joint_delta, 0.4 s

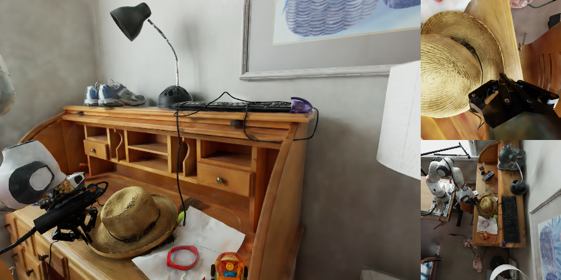R joints 39 31 -44 -153 -44 203 -32, 453 0 26, 33 -7 -94, -92 19 -34, 6. Camera 238 -663 464, 77 61 -20, 62 -79 0

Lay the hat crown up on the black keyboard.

R578542473441684614383494
